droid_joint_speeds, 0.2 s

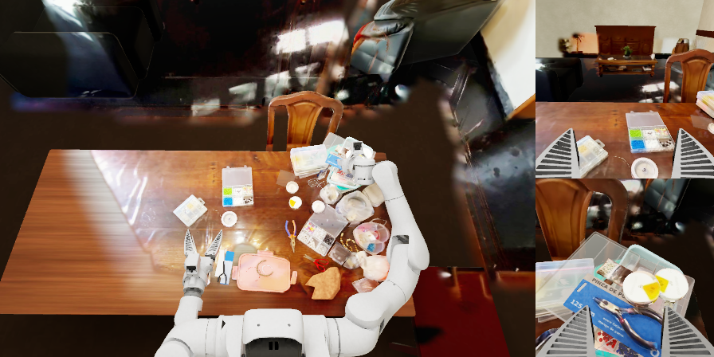R joints 0 -52 -34 -89 110 -70 -63, 678 -365 264, 56 -14 -82, -4 -99 15, 88. L joints 127 -3 -9 -164 -6 18 -6, 345 256 278, 94 -1 -35, -1 -100 1, 119. Camera 50 21 1415, 42 -1 -91, 0 -100 1

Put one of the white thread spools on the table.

[0.50, 0.11, -0.59, 0.50, 0.00, 0.10, 0.04, 0.34, 0.00, 0.00, 0.00, 0.00, 0.00, 0.00, 0.00, 0.01]
